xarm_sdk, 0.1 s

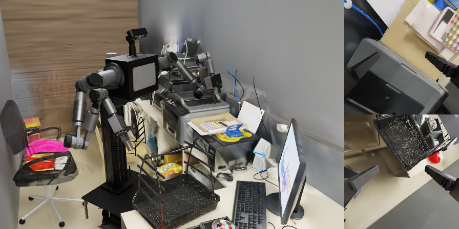R 313 -410 262, 57 -4 -82, 48 -79 37, 92. L 397 404 316, 29 0 -96, 3 -100 0, 92. Camera 1286 -1482 964, -52 78 -34, 83 56 0
right.set_servo_cartesian([313.2, -410.0, 262.0, 155.5, -26.0, 42.5])
right.set_gripper_position(850)
left.set_servo_cartesian([396.9, 404.1, 315.8, 179.7, -16.9, 1.9])
left.set_gripper_position(850)

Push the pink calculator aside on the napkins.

left.set_servo_cartesian([399.2, 402.3, 315.2, 179.3, -16.9, 3.0])
